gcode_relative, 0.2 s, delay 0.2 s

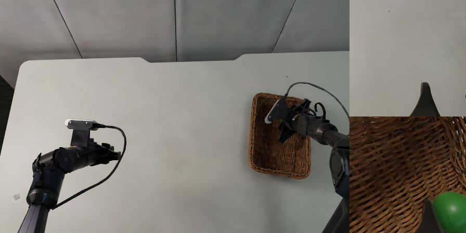R 445 -344 43, 49 -5 -87, 71 -56 43, 44. L 294 259 202, 44 -24 -86, -17 -97 18, 42. Camera 4 50 1036, 42 0 -91, -2 -100 -1

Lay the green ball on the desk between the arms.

T1 G91 G1 X1.3 Y-0.2 Z4.5 A0.0 B0.0 C0.0 S27.6
T2 G91 G1 X0.0 Y0.0 Z0.0 A0.0 B0.0 C0.0 S42.3
